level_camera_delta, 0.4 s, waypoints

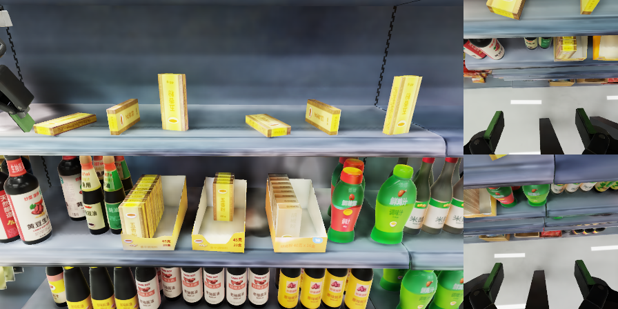R 442 138 419, 1 88 47, 100 1 -3, 86. L -370 130 429, 2 88 48, 100 -3 0, 86. Camera 520, 0 37 93, 100 0 0

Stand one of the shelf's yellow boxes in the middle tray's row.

L531496528512502501500
